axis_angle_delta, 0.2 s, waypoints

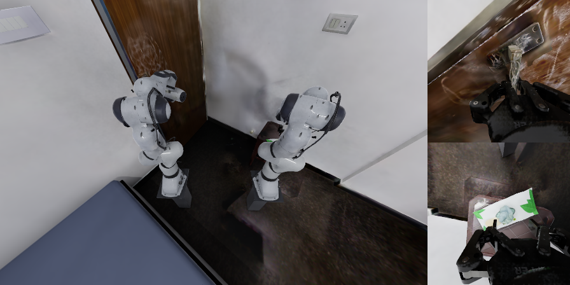R 333 -535 136, 0 0 -100, 34 94 0, 74. L 577 522 440, 62 78 -11, 46 -25 85, 18. Camera -458 3 1034, 62 4 -79, 4 -100 -2

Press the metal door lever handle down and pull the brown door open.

right position: 0.0 0.0 0.0; rotation: 0.55 0.79 -0.27 0.1; gripper: 7.4
left position: -2.4 -5.3 0.0; rotation: -0.10 -0.25 0.96 4.6; gripper: 0.1
